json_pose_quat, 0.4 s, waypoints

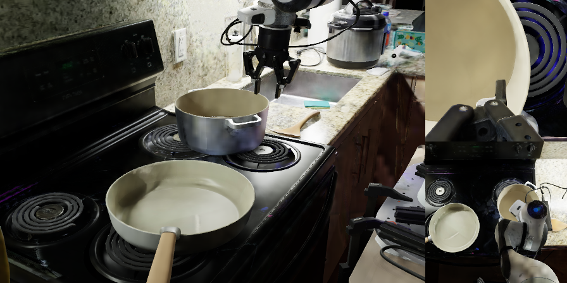R 446 -45 222, 8 0 -100, -99 -7 -8, 48. Camera -16 1007 594, 46 -79 -41, -86 -51 0
{"arm": {"position": [0.446, -0.045, 0.222], "rotation": [0.027, -0.731, 0.681, -0.027], "gripper": 0.048}}

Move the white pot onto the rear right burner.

{"arm": {"position": [0.452, -0.044, 0.117], "rotation": [0.026, -0.732, 0.680, -0.027]}}
